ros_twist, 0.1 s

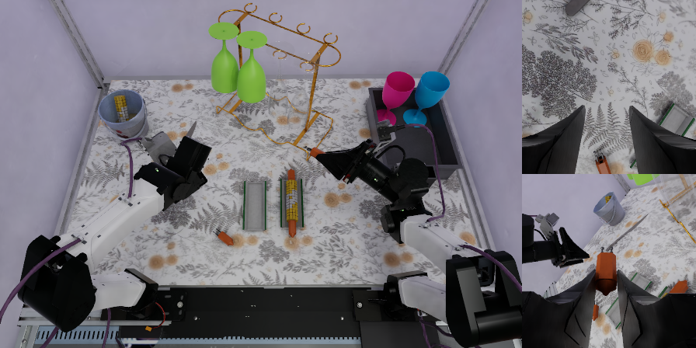R 294 -128 228, 65 75 9, 61 -45 -65, 20. L 281 211 119, 62 24 -75, 55 -81 20, 45. Camera -173 11 945, 50 1 -86, 1 -100 -1

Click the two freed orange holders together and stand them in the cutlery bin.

right_twist: {linear: {x: 0.000, y: 0.000, z: 0.000}, angular: {x: 0.00, y: 0.00, z: 0.00}}
right_gripper: {position: 0.000}
left_twist: {linear: {x: -0.076, y: -0.100, z: -0.031}, angular: {x: -0.24, y: 0.29, z: 0.12}}
left_gripper: {position: 0.045}
